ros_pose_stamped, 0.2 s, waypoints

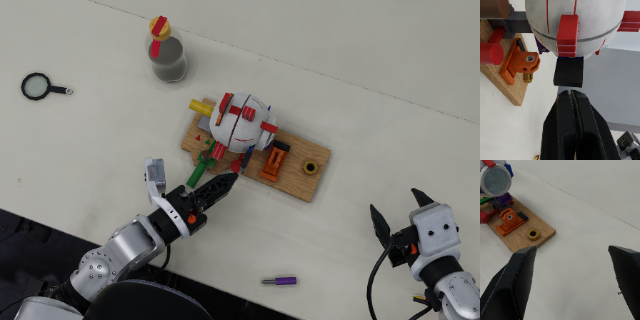R 294 -209 141, 69 58 -43, 64 -77 -1, 57. L 263 18 105, 82 -55 -14, 11 -8 99, 0. Camera 84 -55 941, 24 8 -97, 31 -95 0
right_pose: {position: {x: 0.2939, y: -0.2092, z: 0.1406}, orientation: {x: -0.796, y: -0.285, z: -0.502, w: 0.184}}
right_gripper: {position: 0.0565}
left_pose: {position: {x: 0.2635, y: 0.0185, z: 0.1048}, orientation: {x: 0.667, y: 0.353, z: 0.311, w: 0.578}}
left_gripper: {position: 0.0000}

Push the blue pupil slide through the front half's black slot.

right_pose: {position: {x: 0.2940, y: -0.2089, z: 0.1407}, orientation: {x: -0.796, y: -0.286, z: -0.502, w: 0.184}}
left_pose: {position: {x: 0.2626, y: 0.0156, z: 0.1019}, orientation: {x: 0.674, y: 0.349, z: 0.306, w: 0.575}}
